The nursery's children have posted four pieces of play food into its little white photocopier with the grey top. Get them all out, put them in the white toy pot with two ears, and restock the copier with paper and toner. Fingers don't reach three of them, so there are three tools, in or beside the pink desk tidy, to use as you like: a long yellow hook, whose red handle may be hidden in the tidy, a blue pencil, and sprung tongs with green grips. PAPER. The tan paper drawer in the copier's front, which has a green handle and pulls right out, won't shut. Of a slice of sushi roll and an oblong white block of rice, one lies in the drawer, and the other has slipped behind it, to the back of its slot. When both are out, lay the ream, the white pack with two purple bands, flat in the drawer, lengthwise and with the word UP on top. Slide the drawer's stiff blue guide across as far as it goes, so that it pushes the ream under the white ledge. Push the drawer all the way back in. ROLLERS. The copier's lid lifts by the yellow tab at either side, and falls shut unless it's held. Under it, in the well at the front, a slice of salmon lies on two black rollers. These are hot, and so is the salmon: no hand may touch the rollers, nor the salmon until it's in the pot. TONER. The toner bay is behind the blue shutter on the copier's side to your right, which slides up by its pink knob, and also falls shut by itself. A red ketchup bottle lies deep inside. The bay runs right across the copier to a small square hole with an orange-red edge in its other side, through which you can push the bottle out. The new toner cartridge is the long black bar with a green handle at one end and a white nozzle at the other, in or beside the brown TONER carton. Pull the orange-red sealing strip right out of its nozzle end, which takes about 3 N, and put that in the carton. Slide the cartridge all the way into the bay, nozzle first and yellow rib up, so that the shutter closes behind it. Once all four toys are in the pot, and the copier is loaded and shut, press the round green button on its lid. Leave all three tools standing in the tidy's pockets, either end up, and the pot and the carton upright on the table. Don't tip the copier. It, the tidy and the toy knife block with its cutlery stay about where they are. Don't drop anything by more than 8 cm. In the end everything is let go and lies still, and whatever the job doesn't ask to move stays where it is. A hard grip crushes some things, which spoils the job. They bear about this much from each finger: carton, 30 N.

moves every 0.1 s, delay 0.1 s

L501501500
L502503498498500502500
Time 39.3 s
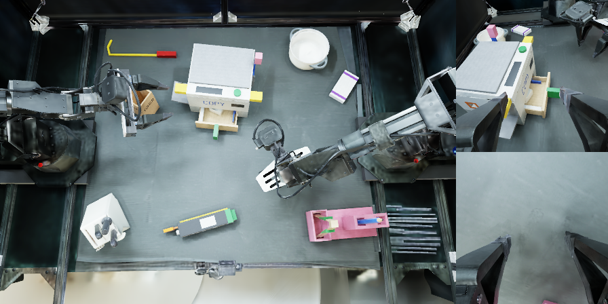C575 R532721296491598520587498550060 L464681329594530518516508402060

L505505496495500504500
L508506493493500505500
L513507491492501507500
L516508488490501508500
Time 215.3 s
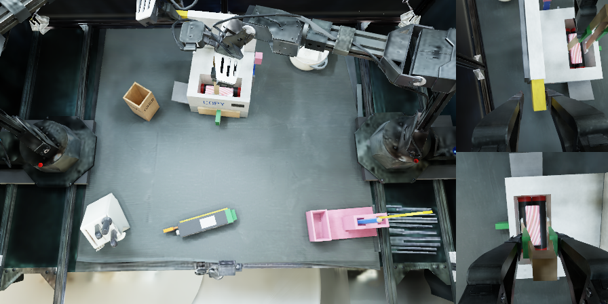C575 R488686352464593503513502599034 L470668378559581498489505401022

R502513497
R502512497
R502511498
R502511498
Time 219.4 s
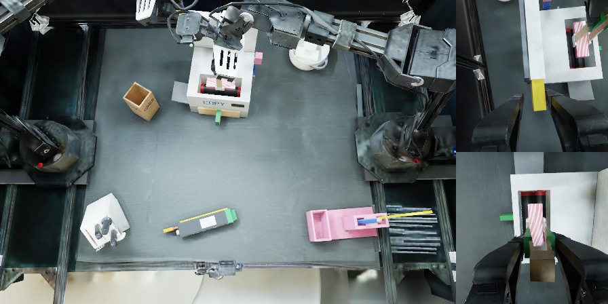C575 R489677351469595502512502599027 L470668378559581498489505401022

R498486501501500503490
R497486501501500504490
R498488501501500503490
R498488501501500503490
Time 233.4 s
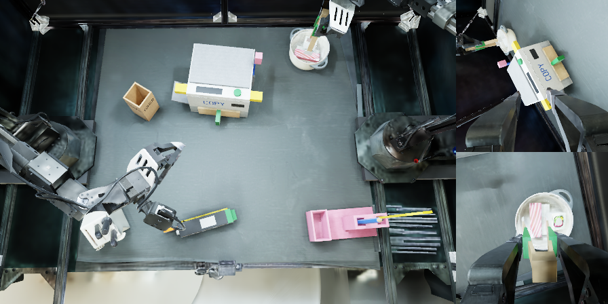C575 R554687385467594507525501597032 L472669295564557551455582465029

L514470461489505507500
L514470462490505507500
L514471464490504506500
L511477474493503503500
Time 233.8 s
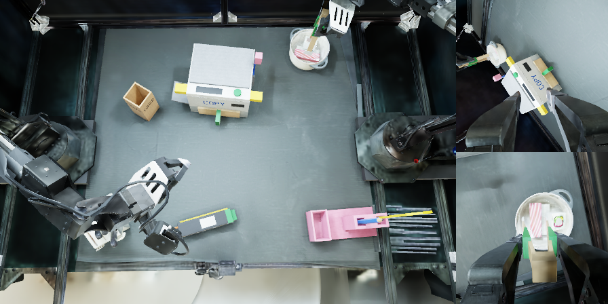C575 R554687385467594507525501597032 L476661283558569542444572459029

L510479479494503502500
L510480480494504502500
L510480480494504501500
L509482483495503500500
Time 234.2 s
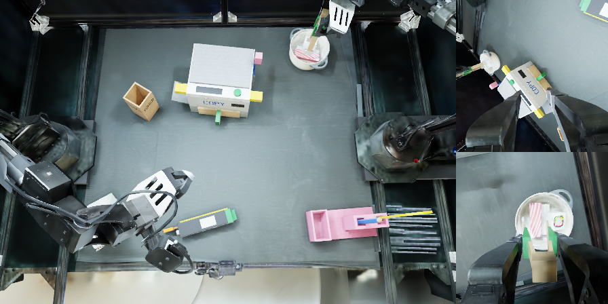C575 R554687385467594507525501597032 L478656276555575537439566456029

L508484486496502500500
L507485489496502499500
L507485489496503499500
L507486491497503499500
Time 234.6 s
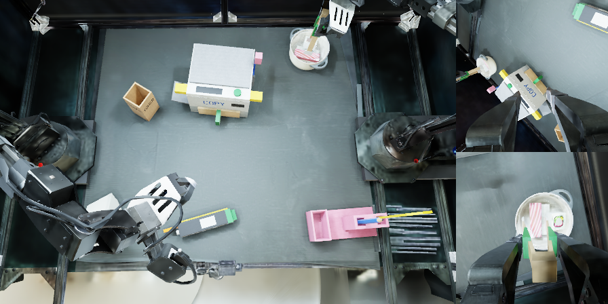C575 R554687385467594507525501597032 L479654272552578534437562454029

L506486492497502498500
L507487493497502498500
L507487492497502498500
L506487493497502498500
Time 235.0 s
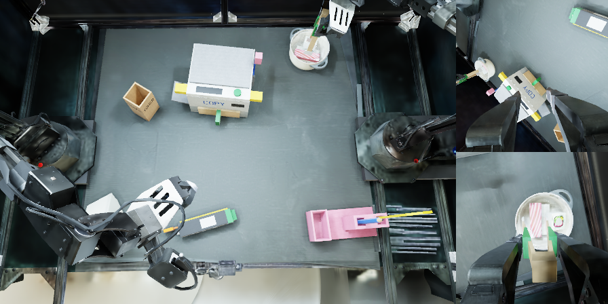C575 R554687385467594507525501597032 L480653270551580532435560453029

L506488495497502497500
L505490497498502497500
L505489498498502497500
L506489497498502497500
